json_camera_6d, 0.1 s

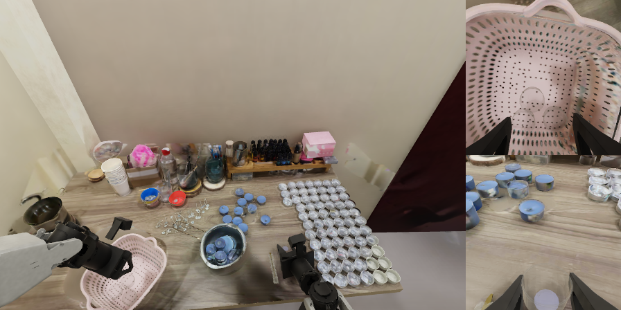R 173 303 763, -25 -28 93, 96 -20 20, 40. L -307 304 633, 19 60 78, 93 16 -34, 55. Base. Camera 748, -2 -76 -64
{"right": {"position": [0.173, 0.303, 0.763], "rotation": [-0.130, -0.939, -0.318, 0.959, -0.200, 0.198], "gripper": 0.040}, "left": {"position": [-0.307, 0.304, 0.633], "rotation": [0.325, -0.787, 0.525, 0.928, 0.156, -0.339], "gripper": 0.055}, "base": [0.000, 0.000, 0.000]}

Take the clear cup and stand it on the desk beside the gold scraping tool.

{"right": {"position": [0.173, 0.306, 0.766], "rotation": [-0.131, -0.940, -0.315, 0.960, -0.200, 0.198], "gripper": 0.037}, "left": {"position": [-0.312, 0.307, 0.637], "rotation": [0.328, -0.778, 0.536, 0.928, 0.160, -0.336], "gripper": 0.056}, "base": [0.000, 0.000, 0.000]}
